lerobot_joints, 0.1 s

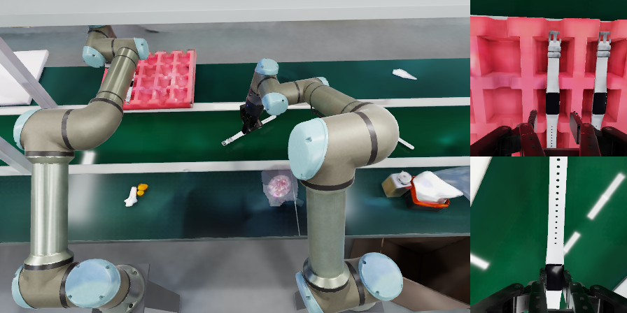R joints 101 -55 87 -118 -77 -110, 605 -57 54, -12 21 -97, -85 -52 0, 23. L joints 89 -29 36 -105 -90 -2, 900 486 95, 14 1 -99, -2 100 1, 45. Camera -99 -4 1026, 51 0 -86, -2 -100 -1
{"right_j1.pos": 101.3, "right_j2.pos": -54.9, "right_j3.pos": 86.7, "right_j4.pos": -117.9, "right_j5.pos": -76.9, "right_j6.pos": -110.2, "right_grip.pos": 26, "left_j1.pos": 88.7, "left_j2.pos": -29.5, "left_j3.pos": 36.0, "left_j4.pos": -105.2, "left_j5.pos": -90.0, "left_j6.pos": -1.6, "left_grip.pos": 52}

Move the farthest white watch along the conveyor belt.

{"right_j1.pos": 101.3, "right_j2.pos": -54.1, "right_j3.pos": 87.3, "right_j4.pos": -119.2, "right_j5.pos": -76.9, "right_j6.pos": -110.2, "right_grip.pos": 0, "left_j1.pos": 88.7, "left_j2.pos": -29.5, "left_j3.pos": 36.0, "left_j4.pos": -105.2, "left_j5.pos": -90.0, "left_j6.pos": -1.6, "left_grip.pos": 52}
